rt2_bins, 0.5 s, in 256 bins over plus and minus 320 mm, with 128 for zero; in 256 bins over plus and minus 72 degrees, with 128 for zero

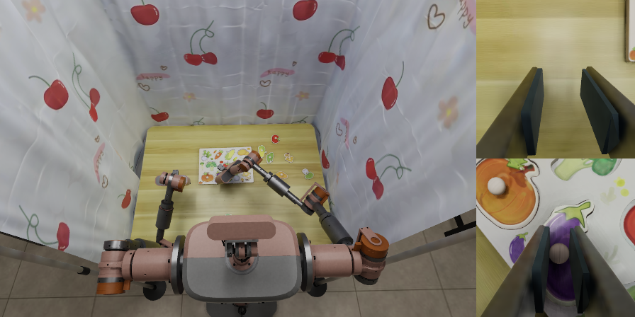R 513 101 28, 27 43 -86, 75 -66 -10, 13. L 448 308 91, 34 0 -94, 0 -100 0, 25. Camera -122 6 1382, 48 0 -88, -2 -100 -1

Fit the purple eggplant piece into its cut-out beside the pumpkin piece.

0 128 127 126 128 128 128 221 128 128 128 128 128 128 170
